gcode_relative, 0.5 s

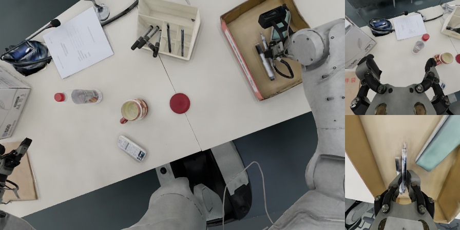R 408 -537 40, 22 14 -96, 0 -99 -14, 10. L 459 348 319, 78 -20 -59, -26 -96 -2, 120. Camera 349 -298 771, -3 24 -97, -39 -90 -21

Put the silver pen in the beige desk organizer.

T1 G91 G1 X34.8 Y49.3 Z81.6 A-0.4 B-26.2 C10.3 S0.0
